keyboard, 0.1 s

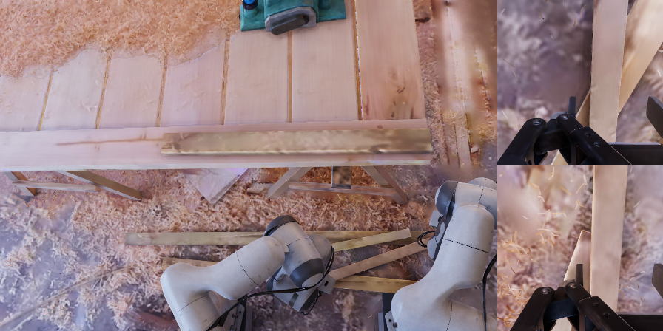R 559 1849 318, 10 100 0, 32 -3 -95, 69. L -6 1857 131, 1 100 -3, -32 3 95, 70. Camera 1986, -14 93 34, 99 15 0

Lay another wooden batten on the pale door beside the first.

R> f2 x1 L> f2 x1
